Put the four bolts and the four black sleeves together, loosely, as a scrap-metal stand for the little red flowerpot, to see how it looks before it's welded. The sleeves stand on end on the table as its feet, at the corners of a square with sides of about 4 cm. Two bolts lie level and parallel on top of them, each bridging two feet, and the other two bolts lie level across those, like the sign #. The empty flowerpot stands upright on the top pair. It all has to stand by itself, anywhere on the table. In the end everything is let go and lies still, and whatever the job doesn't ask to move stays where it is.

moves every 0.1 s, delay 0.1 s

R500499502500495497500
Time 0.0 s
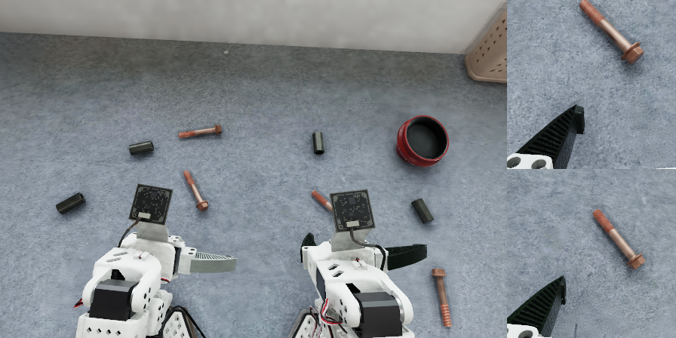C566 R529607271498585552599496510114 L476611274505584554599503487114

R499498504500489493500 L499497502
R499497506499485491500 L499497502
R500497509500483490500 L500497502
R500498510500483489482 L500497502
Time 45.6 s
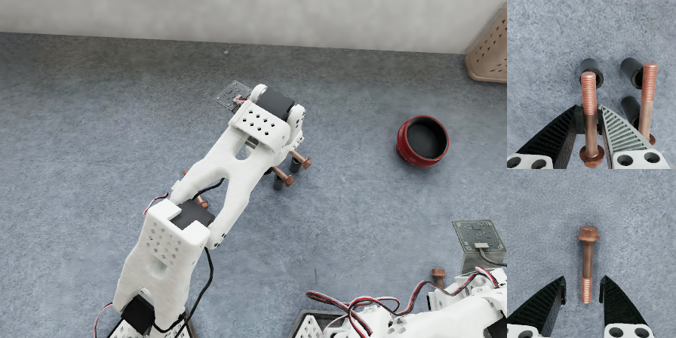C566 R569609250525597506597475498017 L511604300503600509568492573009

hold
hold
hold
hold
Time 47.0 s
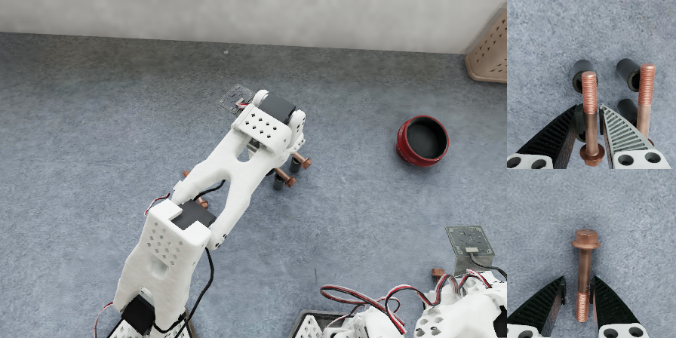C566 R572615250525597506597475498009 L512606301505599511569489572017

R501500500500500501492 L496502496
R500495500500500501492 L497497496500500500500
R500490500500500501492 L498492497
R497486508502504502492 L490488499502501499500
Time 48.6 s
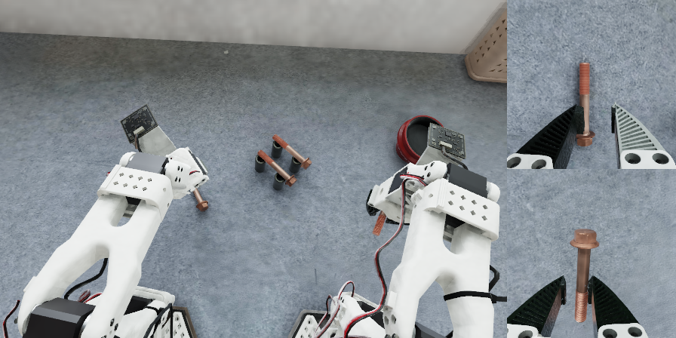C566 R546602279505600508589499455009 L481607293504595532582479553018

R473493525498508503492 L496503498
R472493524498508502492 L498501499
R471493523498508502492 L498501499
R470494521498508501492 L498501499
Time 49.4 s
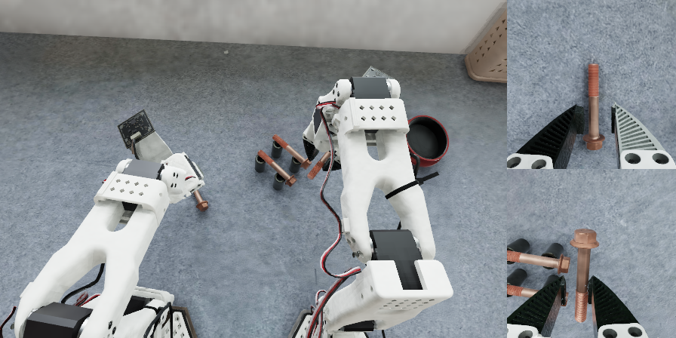C566 R525598295501600502578500438009 L480607293503595532582479553018

R481501507499504500492
R485500506500504500492
R488503503499504500492
R491505501499503500492
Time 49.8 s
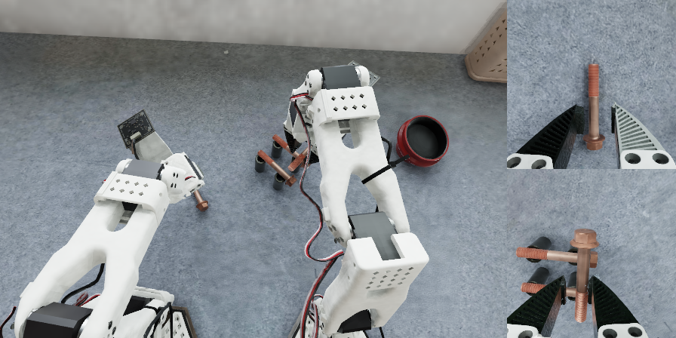C566 R521599297501600501576500435009 L480607293503595532582479553018

R492505501499503500492
R492505500499503500492
R493505501500503500492
R493504501500503500492
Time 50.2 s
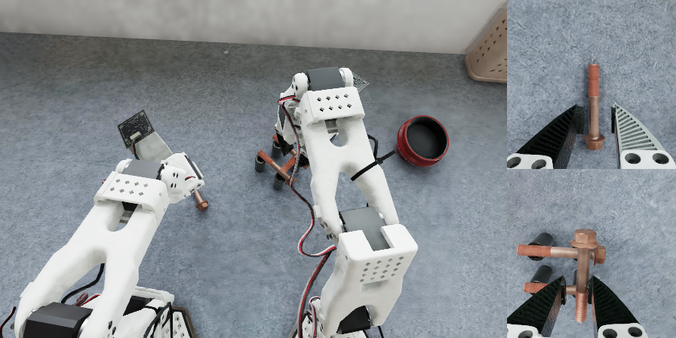C566 R518601297501600499574498432009 L480607293503595532582479553018

R494504500
R496502500
R497501500
R498500500
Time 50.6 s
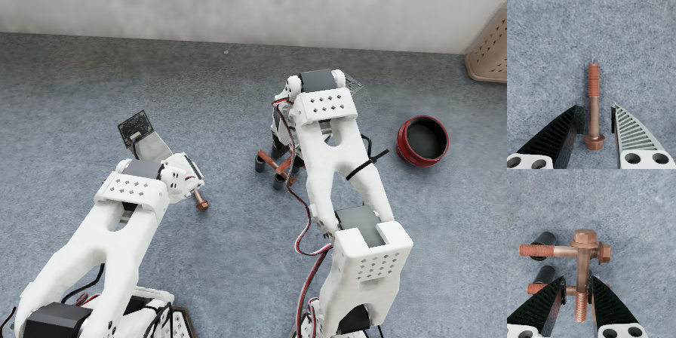C566 R517602297501600498573498432009 L480607293503595532582479553018

R498500500
R498500500
R498501500
hold
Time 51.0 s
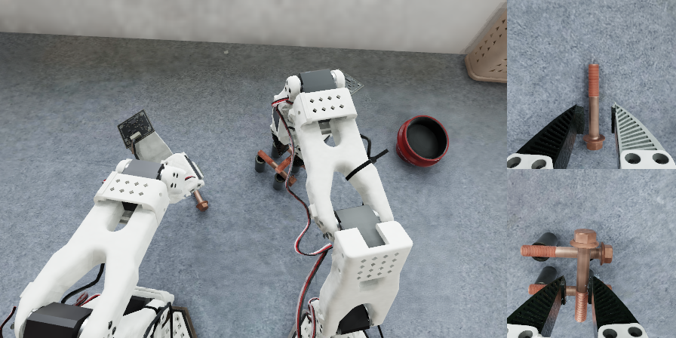C566 R517602297501600498573498431009 L480607293503595532582479553018

hold
hold
hold
R500503500500499500492 L500508501
R500507501499497500492 L499517502498501501500
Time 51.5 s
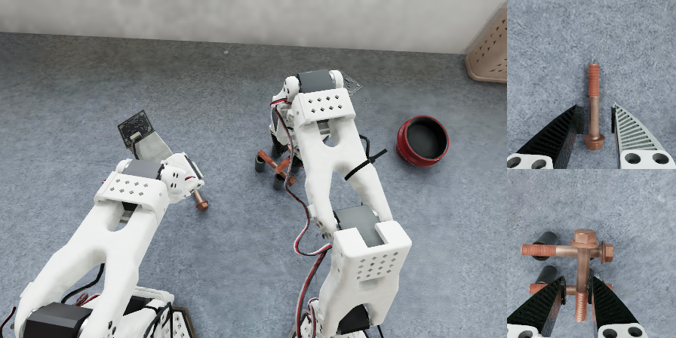C566 R517602297501600499572498431009 L480608293503594533582479553018

R500509500 L500519502497501501500
R500508499 L500516503
R500505499 L503508505501501500500
R500504499 L506501506502503500500
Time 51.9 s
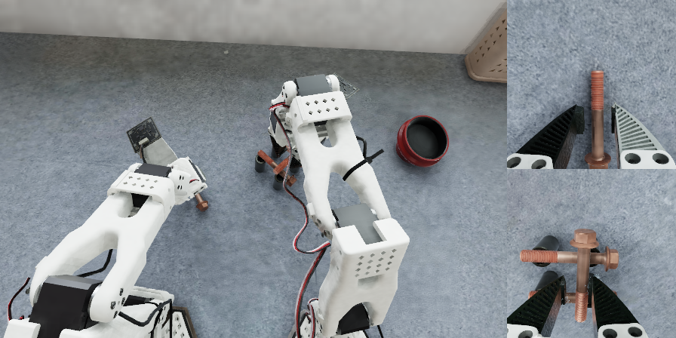C566 R517605297501600498572498431009 L480614294503595530583481553018

R500502500500498500514 L506499505502503500482
R500502500500498500510 L504500503501502500482
R499501500499498500508 L503500502500502500490
R498499500498497500500 L502500501500501500492
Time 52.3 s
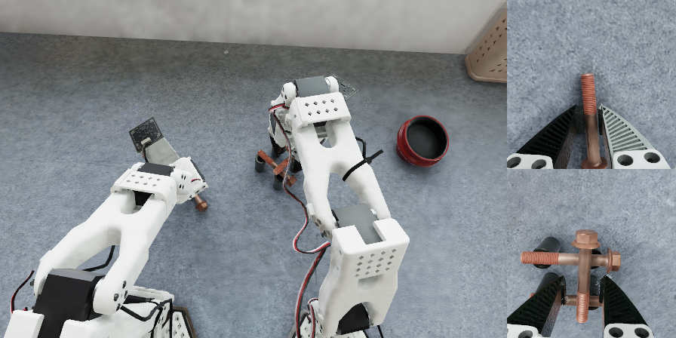C566 R517605298501600499573499431018 L481615295503595531583481552009

R498495499499497500500 L502495499499501500492
R499490500502498500500 L502490499499501500492
R508486504506497501500 L506485502501508501492
R516484507510497501500 L511481507503514502492
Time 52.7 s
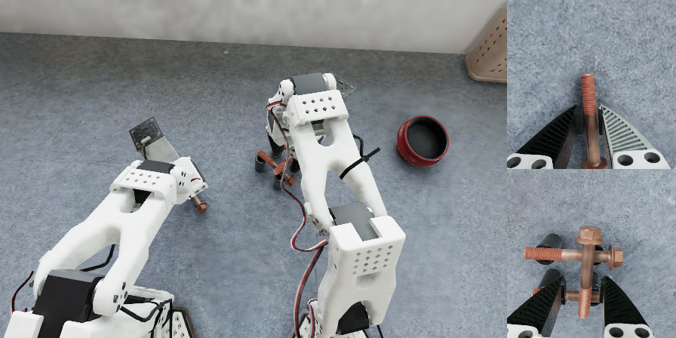C566 R516603298501600500575499434018 L481613294503596528585483550009

R526487508513498501500 L515483508504518503492
R535493507513499499500 L516486509504520503492
R538496505512499497500 L517490508503520504492
R537498503512499496500 L518492508502520504492
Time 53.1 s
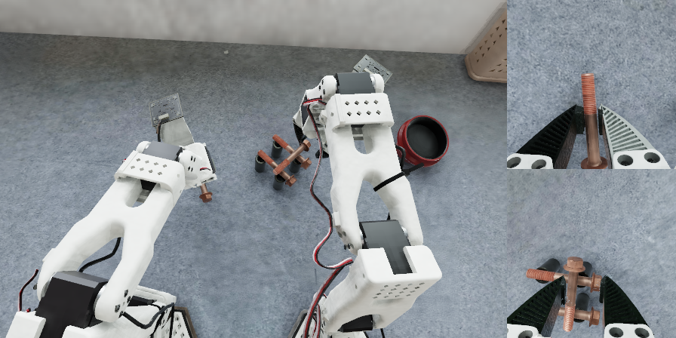C566 R528598302501598520577512437018 L487607297506595531596486525009

R538499503511500495500 L518493507502520504492
R538498502510500493500 L518492507503520504492
R538498503510500492500 L519492507503520504492
R537498502509500491500 L520492507503520503492
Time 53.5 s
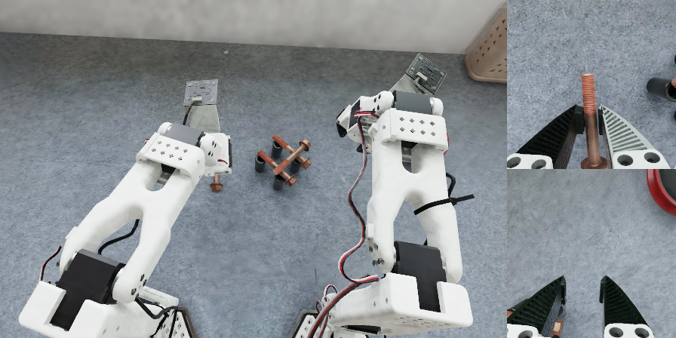C566 R543598304509593536578516439018 L494605300510595531600491496009

R538498501508501491500 L520492506503520503492
R538497501507501490500 L520492506503520504492
R538499501506501490500 L521492506503521503492
R538499500505501489500 L522492505504521503492
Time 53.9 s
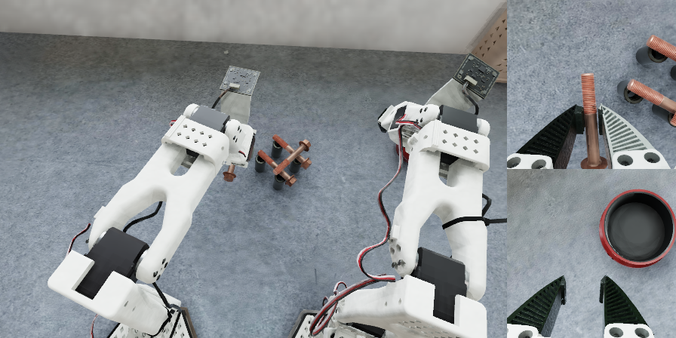C566 R558596306522585548579513440018 L501602302513595530595497468009

R537501498504501489500 L521492505504519503492
R532503496502501491500 L519493504503517503492
R522503497501501494500 L513495502502511501492
R518504496501500494500 L511496501502509501492
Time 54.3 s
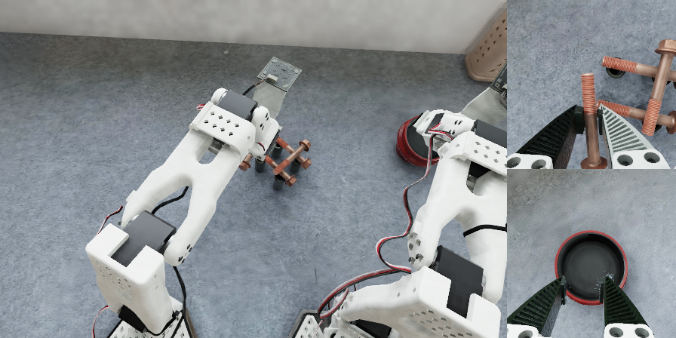C566 R570596305533580551579506439018 L508600304516594530585502448009

R517504496501500494500 L511498501502510501492
R516506495500501495500 L511498501502509501492
R512508495499500496500 L509497501502507501492
R509506495498500497500 L507498500501505500492
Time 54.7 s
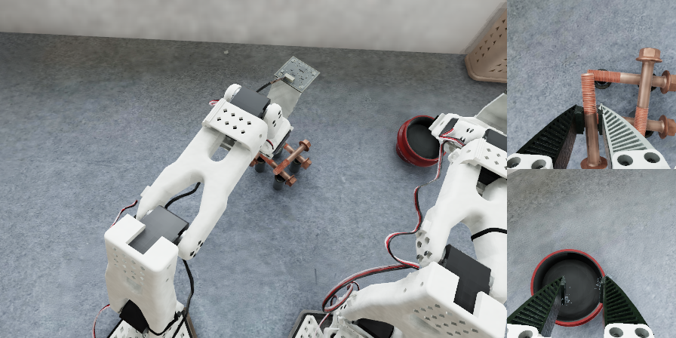C566 R576596305540574554579502439018 L510600304517594529579504439009

R506507496 L506499500502505500492
R506509496498500498500 L505501500501505501492
R506509496 L506501500501505500492
R505510495499500498500 L506501499502505500492
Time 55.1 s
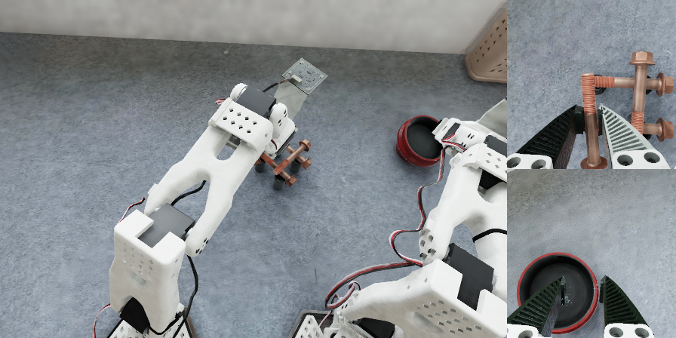C566 R578598305542572555579500439018 L512601304518594529576506435009

R505510496 L506501499502505500492
R503507495 L505501499501503500492
R502505496 L504499500
R502503497 L503499500
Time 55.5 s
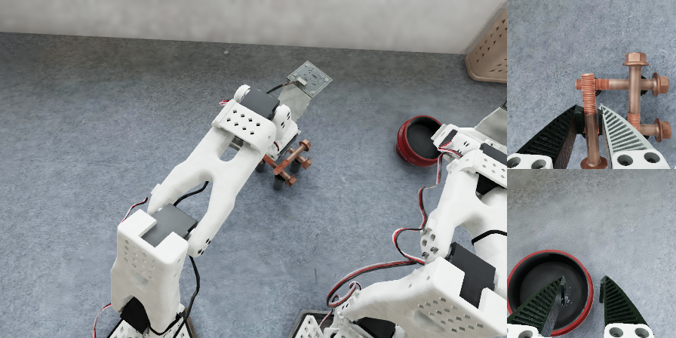C566 R579600304543572554579500438018 L512601304518594529574506433009

R502502497 L502499500
R502502497 L503500500
R502502497 L503499500
R501502498 L502500500
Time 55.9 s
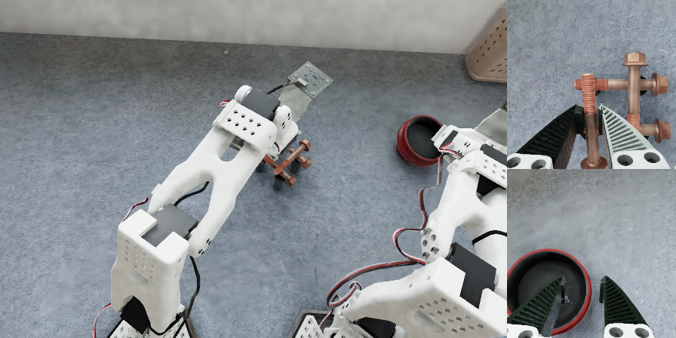C566 R579600304543572554579499438018 L513601304518594529574506433009

hold
hold
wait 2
R501511501499499500500 L500503499499503502492
R502521502 L500507500498505503492
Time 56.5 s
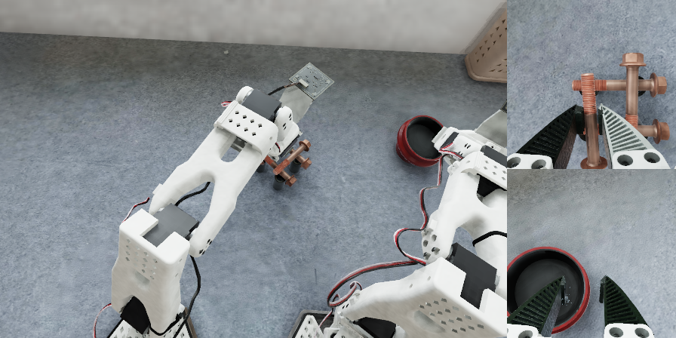C566 R580601304543572554579498439018 L513602304518594528572507431009

R501525501 L500508500498504503492
R501521501499500500500 L500508499499503502492
R502512499 L499506499
R503506498 L499504499
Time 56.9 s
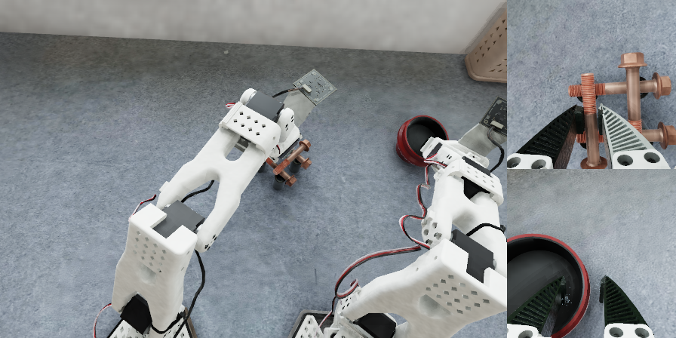C566 R580610304543573553579498439018 L513604304517595527569508428009

R503501498500501500482 L500501500500499500514
R501500499500501501482 L499501499499499500510
R501499500500501500491 L496500502500498500508
L494498505500497500500
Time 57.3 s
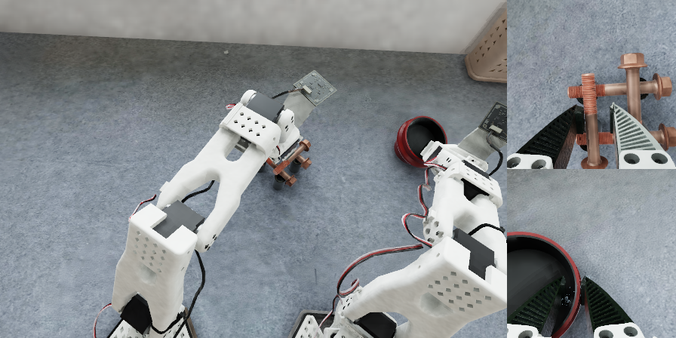C566 R581611304543574552579497439003 L513605304517595527568508428018

R501492501 L494493503
R501485501 L495489500500498500500
R493481504501497499498 L494483496501498499500
R485479508502494499498 L493476494504499498500
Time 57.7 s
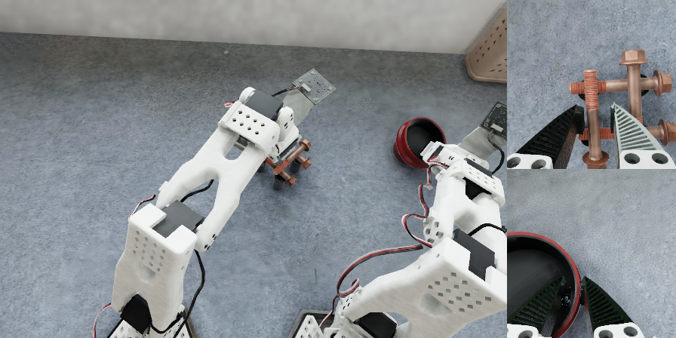C566 R580609303541576550579497439003 L513601304519594529569509428018

R475478510502491499498 L487483484508499495500
R467481509502489499498 L482494474511498493500
R464483506502488499498 L478502469514498491513
R464484505501488500498 L477506466516498490513
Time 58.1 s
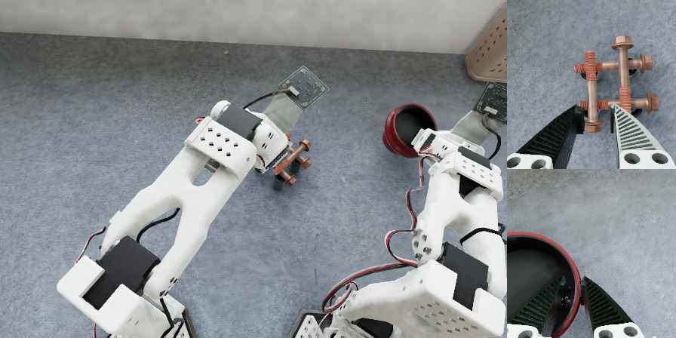C566 R570602305536574557586497449003 L508595297526587541570512430021

R464485503501488500498 L476509465516498490509
R464483502502488500498 L476511465516498490500
R464483501502487500498 L480513472513498491500
R465483501502487500498 L485515479510498493500
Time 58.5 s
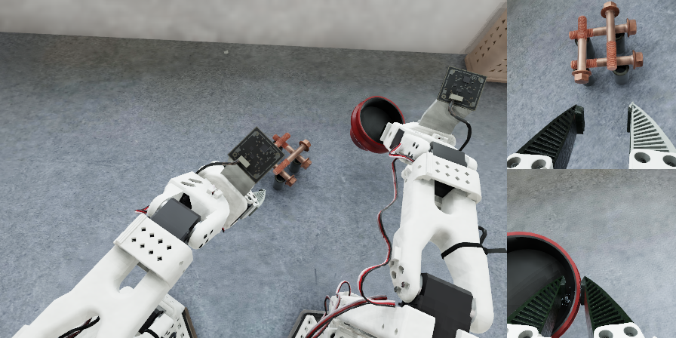C566 R554596306524574563594497467003 L500598284538570560572518433029

R465483500502487500498 L492509490504499497500
R465483499502486500498 L497504498
R464482499502486500498
R464481499502486500498
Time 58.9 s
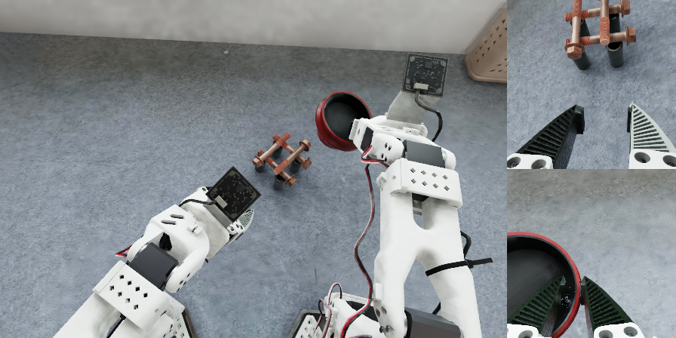C566 R542591305513575565599497483003 L499600282539569561572518434029

R467483499502486500498
R471485499503488500498
R478488499503491501498
R484496499503494501498
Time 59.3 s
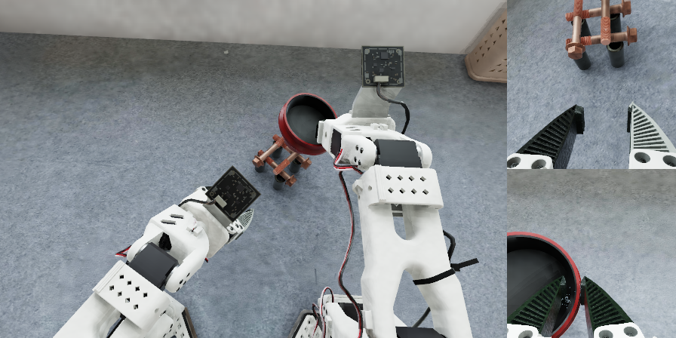C566 R531588304502576565600497500003 L498600282539569561573518434029

R488502499503495501498
R489505498502495500498
R491504498502496500498
R493500499502497501498
